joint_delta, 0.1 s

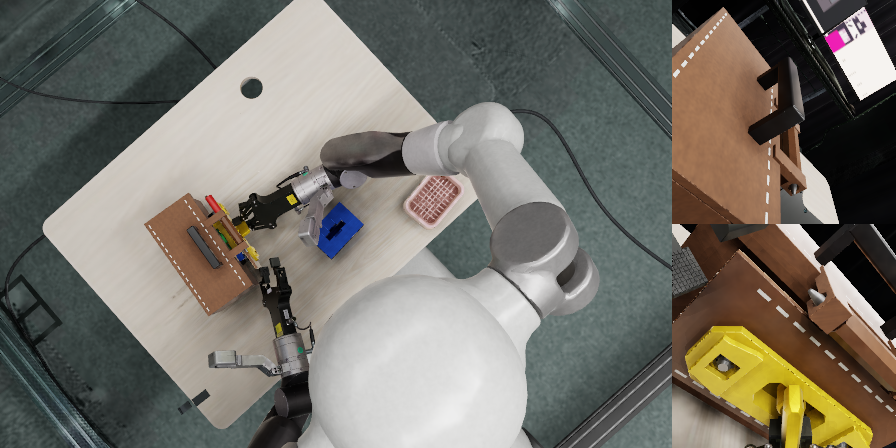R joints 39 21 -99 -48 -8 -44 -22, 378 67 65, 26 95 -15, 70 -8 71, 11. L joints 7 47 74 -103 -86 -48 -4, 262 81 127, 87 -44 -23, -6 -55 83, 49. Camera 182 -22 1421, 5 -4 -100, -67 -74 0

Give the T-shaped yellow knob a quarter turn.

R501500505505622467610489 L500500500500500500500501
